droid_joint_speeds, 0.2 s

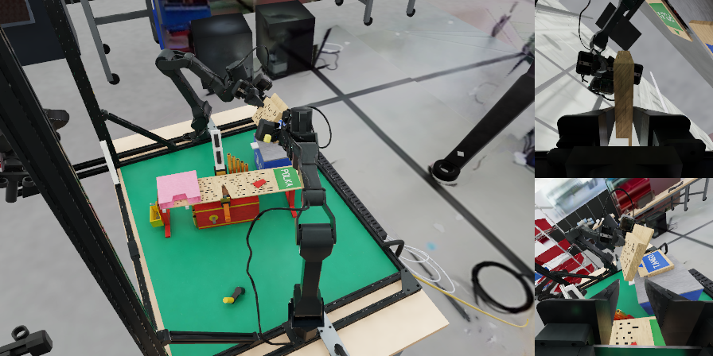R joints -23 95 84 -12 -18 19, 146 31 303, 4 93 -38, 88 -22 -43, 35. L joints 61 65 22 59 57 -56, 174 194 284, 4 -99 16, 75 -7 -66, 20. Camera -272 -810 1052, 29 64 -71, 91 -41 0

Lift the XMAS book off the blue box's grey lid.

[-0.08, -0.09, -0.06, 0.07, -0.32, -0.09, 0.55, -0.59, 0.42, 0.03, 0.57, -0.23, 0.73, 1.00]
